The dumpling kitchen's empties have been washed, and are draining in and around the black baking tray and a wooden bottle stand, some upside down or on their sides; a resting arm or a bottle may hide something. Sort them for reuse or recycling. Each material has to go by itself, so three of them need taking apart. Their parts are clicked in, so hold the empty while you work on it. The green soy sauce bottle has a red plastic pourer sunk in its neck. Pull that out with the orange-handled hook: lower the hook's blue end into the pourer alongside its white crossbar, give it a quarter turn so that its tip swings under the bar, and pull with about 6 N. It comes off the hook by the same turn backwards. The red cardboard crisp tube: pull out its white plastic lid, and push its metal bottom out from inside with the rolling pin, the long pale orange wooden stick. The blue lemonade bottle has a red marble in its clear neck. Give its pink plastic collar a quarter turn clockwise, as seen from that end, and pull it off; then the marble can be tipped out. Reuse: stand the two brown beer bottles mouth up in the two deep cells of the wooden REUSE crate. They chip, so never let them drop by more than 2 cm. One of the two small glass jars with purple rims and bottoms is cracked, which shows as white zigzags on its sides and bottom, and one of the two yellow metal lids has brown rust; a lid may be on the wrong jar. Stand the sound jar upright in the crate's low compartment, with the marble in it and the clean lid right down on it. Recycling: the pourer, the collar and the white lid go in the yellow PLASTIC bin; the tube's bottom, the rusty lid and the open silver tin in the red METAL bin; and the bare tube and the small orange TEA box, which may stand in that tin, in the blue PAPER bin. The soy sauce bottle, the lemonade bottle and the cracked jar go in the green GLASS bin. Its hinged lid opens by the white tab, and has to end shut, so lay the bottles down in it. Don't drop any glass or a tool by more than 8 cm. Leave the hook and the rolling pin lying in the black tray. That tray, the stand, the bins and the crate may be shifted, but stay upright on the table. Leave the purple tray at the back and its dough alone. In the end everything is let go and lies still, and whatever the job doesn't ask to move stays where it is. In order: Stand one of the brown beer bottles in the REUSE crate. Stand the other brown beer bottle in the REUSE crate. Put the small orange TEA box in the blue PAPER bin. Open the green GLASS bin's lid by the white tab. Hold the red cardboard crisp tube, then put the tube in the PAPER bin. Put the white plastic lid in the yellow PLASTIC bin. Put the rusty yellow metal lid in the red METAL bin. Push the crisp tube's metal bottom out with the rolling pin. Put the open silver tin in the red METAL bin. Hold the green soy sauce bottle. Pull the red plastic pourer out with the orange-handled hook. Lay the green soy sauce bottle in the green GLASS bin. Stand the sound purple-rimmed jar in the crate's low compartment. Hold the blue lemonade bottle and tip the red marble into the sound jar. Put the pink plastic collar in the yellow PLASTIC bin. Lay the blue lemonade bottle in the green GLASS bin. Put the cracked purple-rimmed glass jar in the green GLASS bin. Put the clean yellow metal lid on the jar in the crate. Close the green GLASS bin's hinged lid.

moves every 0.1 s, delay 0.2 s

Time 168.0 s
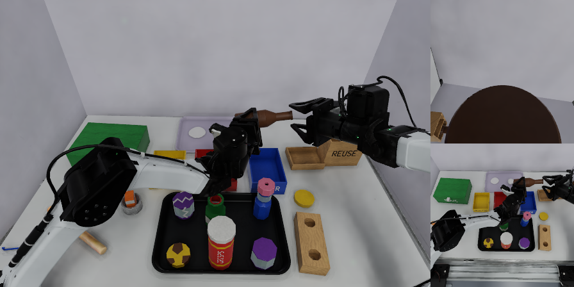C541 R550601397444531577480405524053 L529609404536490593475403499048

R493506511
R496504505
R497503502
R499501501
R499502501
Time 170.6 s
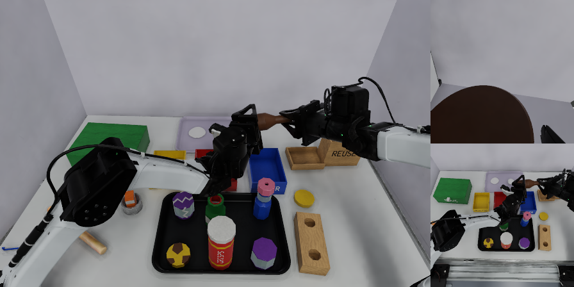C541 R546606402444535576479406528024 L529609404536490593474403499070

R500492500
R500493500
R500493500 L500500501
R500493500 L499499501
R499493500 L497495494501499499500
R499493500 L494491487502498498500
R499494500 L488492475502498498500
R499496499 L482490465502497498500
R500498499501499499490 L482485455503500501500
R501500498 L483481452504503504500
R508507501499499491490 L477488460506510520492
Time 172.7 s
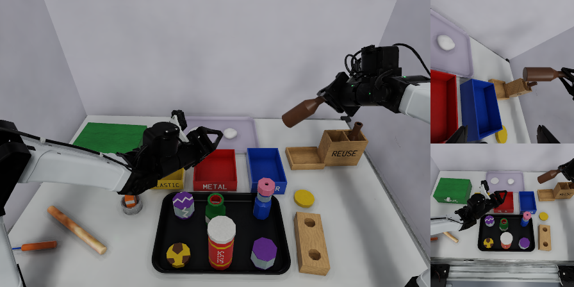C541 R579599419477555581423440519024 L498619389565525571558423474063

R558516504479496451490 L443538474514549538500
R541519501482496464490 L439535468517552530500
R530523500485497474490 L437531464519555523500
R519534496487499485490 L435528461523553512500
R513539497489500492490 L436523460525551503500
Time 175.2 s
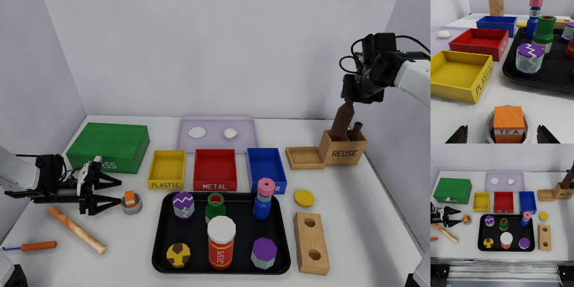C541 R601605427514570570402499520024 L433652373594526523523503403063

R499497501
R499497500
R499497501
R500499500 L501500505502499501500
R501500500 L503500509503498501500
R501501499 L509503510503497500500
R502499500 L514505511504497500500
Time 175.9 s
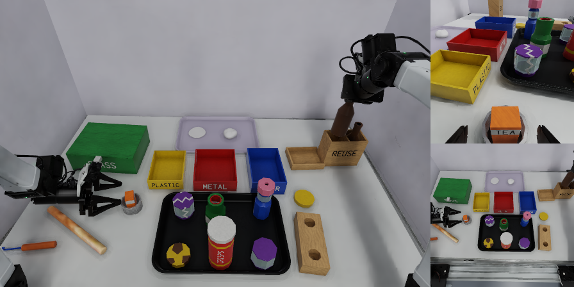C541 R601605426514570570402499520024 L434652372594526522523501403063

R501495501 L515509510504498501500
R501492501 L514509513505497502500
R501491501 L509508513505497503500
R501492501 L506508511504497503500
R501499502501500501490 L502504510504497503500
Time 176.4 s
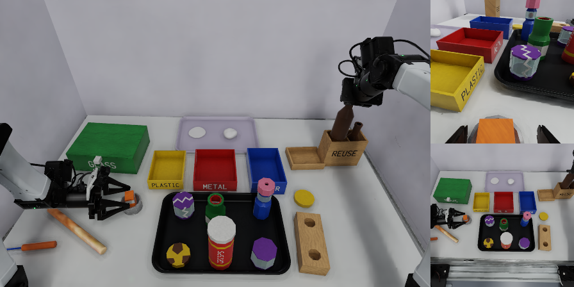C541 R601608426514572569402500520024 L440655371595524520521498402063

R501507504499500500490 L500503509503497503500
R500514504497500500490 L499501508503497504500
R499521505495499500490 L499501508503497504500
R498521505495499500490 L499501508503497504500
R498520505495499500490 L499501508504497503500
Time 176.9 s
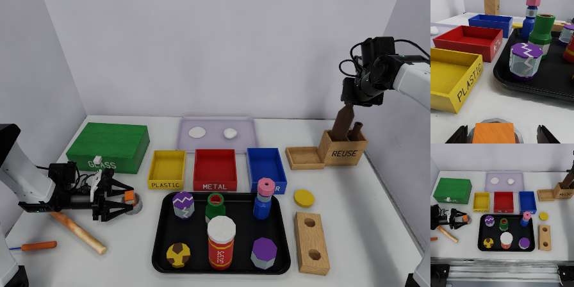C541 R602607426514571569402499520024 L441657371595524520521497402063

R498517504496499500490 L498500508504497503460
R499513503497499500490 L499500507504498503460
R499511503 L499499505503498502460
R499511503 L499499504502499501470
R499511503 L499499504502499501470
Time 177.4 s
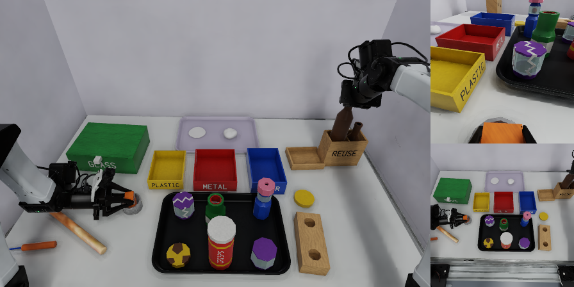C541 R602610427514572568402500520024 L441657372594525521522499403031

R499508502 L499499502501499501470
R499503501
R499498501 L499500501499500500490
R499496500 L499494500498500500490
R499496500 L500488500496500500490
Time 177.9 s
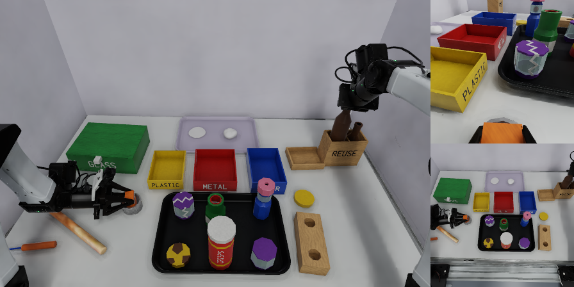C541 R602614428514574566402501520024 L441657373594526522523500403031

R499496500 L500477499496500500490
R500496500 L501466499
R500496500 L501468500500501499490
R500496500 L502474501501502498490
R500496500 L502487501
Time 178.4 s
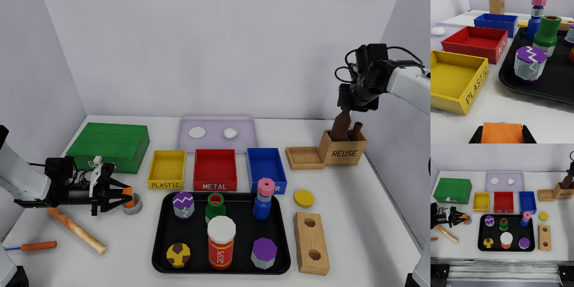C541 R602614428514574566402501520024 L440652373593528524525500403031

R500497500 L502494500498502498490
R500497500 L502494501499502498490
L502494501
L502494502
L502494502
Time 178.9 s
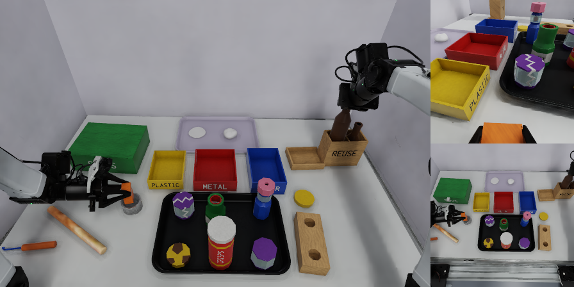C541 R602613428513574566402500520024 L440648372593528524525501403031

L502494501
L502495500
L501497498
L501497498
L501498498
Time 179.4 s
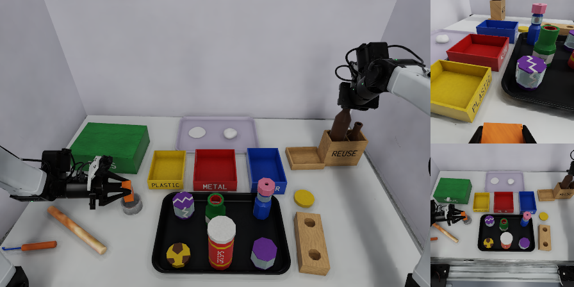C541 R602613428513574566402500520024 L441647373593528524524502403031

L501499498
L500499499
hold
hold
hold
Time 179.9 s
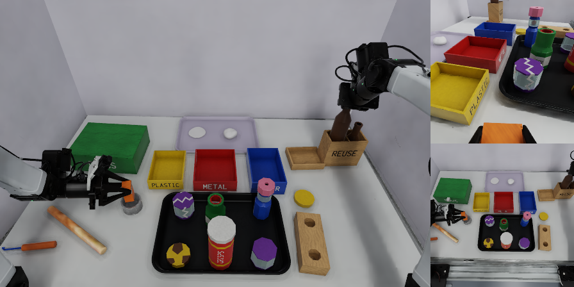C541 R602613428513574566402500520024 L441647373594526522523501403031

R500497504504501501490 L499497498497499501490
R500495508508501501490 L499493496494499501490
R499508509511500501490 L509482502493500503490
R500522509512500501490 L519472510494501505490
R500533506511500501490 L545476522497504509490
R499534505511501501490 L563486530499505512490
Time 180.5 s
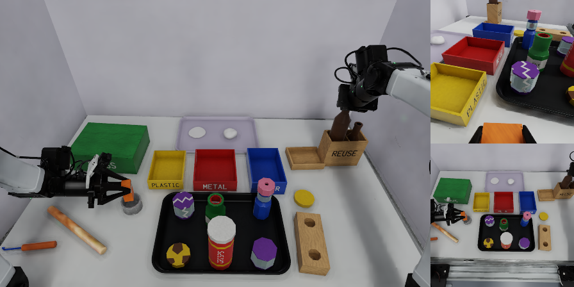C541 R602616428513573567402500520024 L442643373594527520522497402031

R499524502509501501490 L578498533501503512490
R500515500508501501490 L582507535502500512490
R500504501507500501490 L582512534502496510490
R500502499505500501490 L582507537505493507490
R500501499504500501490 L584502537505490503490
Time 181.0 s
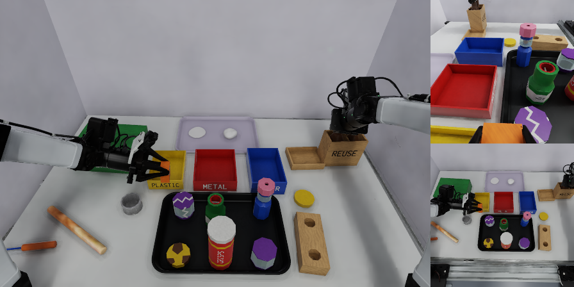C541 R602634427513572568402500519024 L471635380593535507506503400031

R500502498502501501490 L584499535504488500490
R500502498 L585497533501486498490
R500502497 L586494531499484496490
R500501497 L583492528498484493490
R500501497 L580491524496485491490
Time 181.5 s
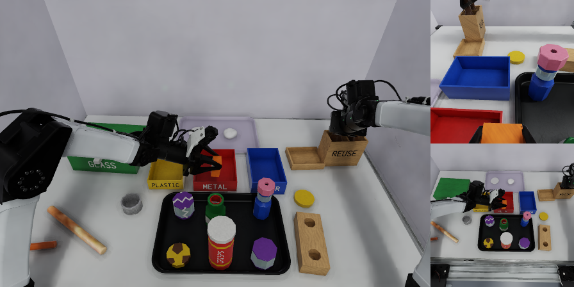C541 R602635427513571569402499519024 L507635387592538508506504400031

R500501497 L561501520497488491490
R500501497 L545511517498490493490
R500501497 L522517514500492496490
R500502497 L508517514501493498490
R500502498 L501507515503494498490
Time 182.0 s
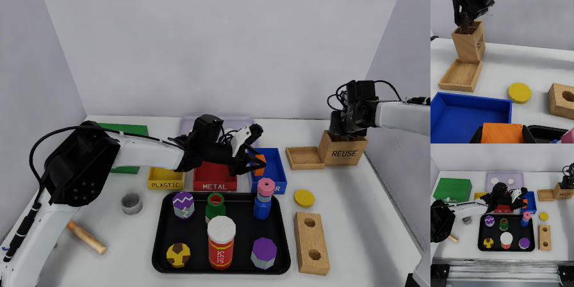C541 R602635427513570570402499519024 L535636388594532511512498401031

R500502498 L501499514504494497490
L500498514505494497490
L500498514504494498490
R499502499 L500499514504494498490
R499502499 L500499513504495498490
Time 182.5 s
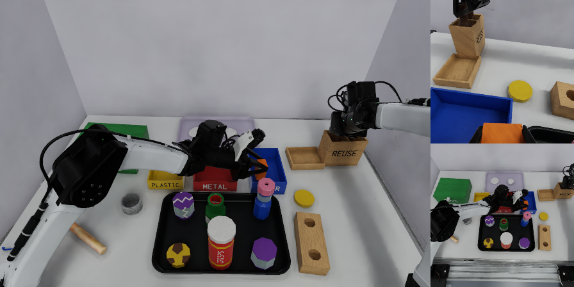C541 R602635427513570570402499520024 L536639388594533511513496401031

L500500512504495498490
L500501509503497499490
L499500507502498499490
L499499504
L499497503
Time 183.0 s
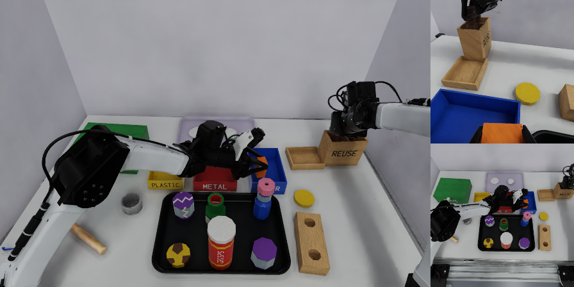C541 R602635427514570570402498520024 L536640390594531516517499401031

L499498502
L499498501
hold
hold
hold
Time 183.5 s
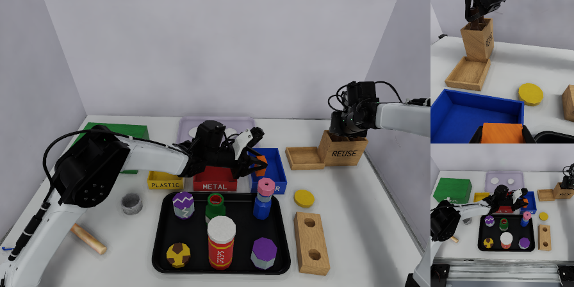C541 R602635427514570570402498520024 L536639391594530517518500402031

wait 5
R500501499500499500530 L500500499
R500501499500499500530 L500501500500500499490
R500501499500499500528 L500508500
L501516501
R501500500500500499500 L500525501
R501500499 L499534500
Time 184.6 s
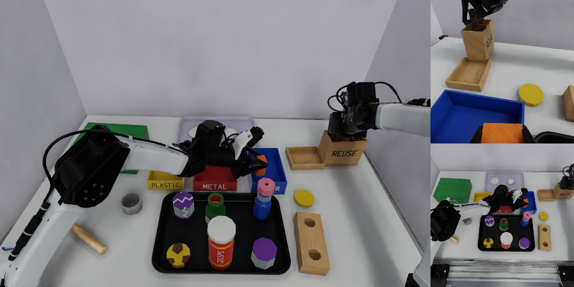C541 R601635426513570570402498520052 L536639392594529517518500402031

R500498493498500499500 L498532499
R499495487496500499500 L498528498
R497484479495500498500 L497523498499500501490
R496474473495499498500 L496522497
R490473462492496496500 L496520497498500502490
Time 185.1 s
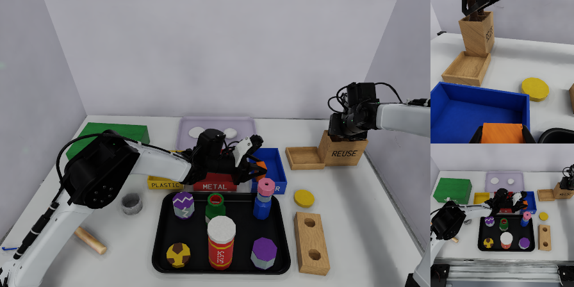C541 R601635425513572569402498520052 L537647392594529517518501402031

R482476454489491495500 L495518497498500502490
R468494437482484493500 L495516496497500502490
R459511424476477491500 L495515496498500502490
R452522413471473491500 L495515496498500502490
R449524410469471493500 L495515496498500502490
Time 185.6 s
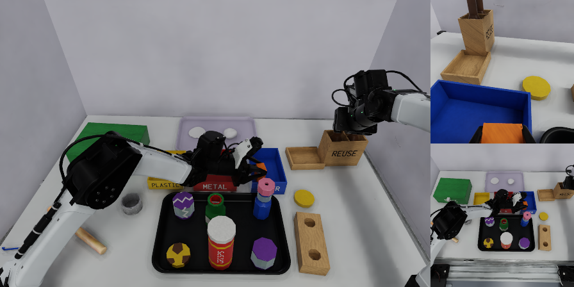C541 R596623411509576565401502512052 L537648392594528517518501402031

R452517410471472496500 L496515496498500502490
R456511409473474498500 L497511498
R465507411476477499500 L498506499
R472504415478478499500 L499502500
R482505428482482498500
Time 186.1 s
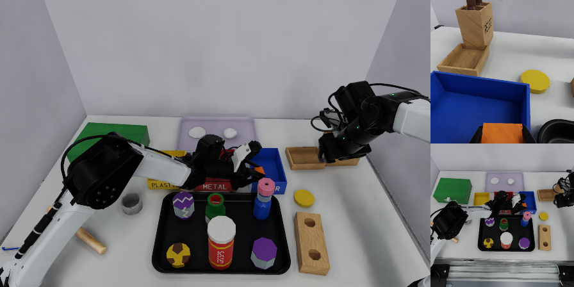C541 R576626380495590542403505477052 L536652391594530517518500402031

R488506440484484497500
R494507460489489498500
R497506475493493498500
R499507486495496498500
R499506491496496498500
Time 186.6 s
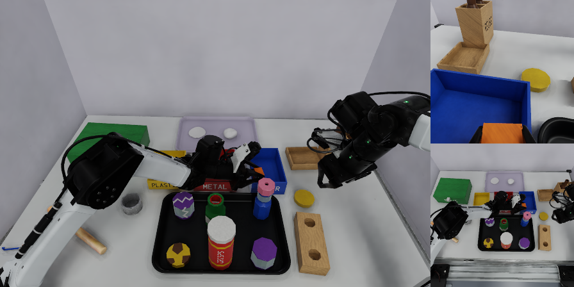C541 R570624359488595529409501459052 L535652392594530517518500402031

R499506493496497498500
R499506494496497498500
R499507494496497498500
R499506494496497498500
R500506495496498498500
R500506496497498498500
R500505498
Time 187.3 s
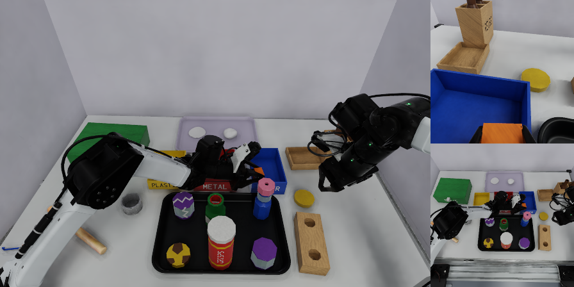C541 R569624357488595527410501457052 L535652391594530517518500402031

R500504499
R500503500
R500502501
hold
hold
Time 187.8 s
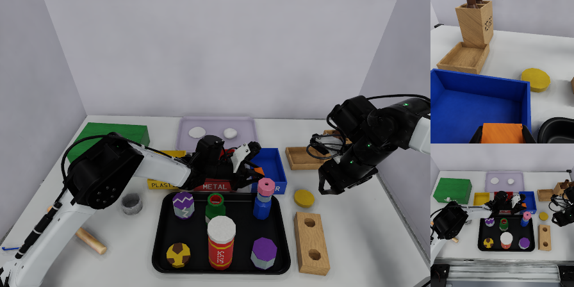C541 R569625356488596525411501455052 L535652391594530517518500402031

hold
hold
R497499516507503499535 L501499500500500500520
R494498531514505498535 L501499500500500500520
R479493545526509498523 L501499500500500500519
R468488554535513498500
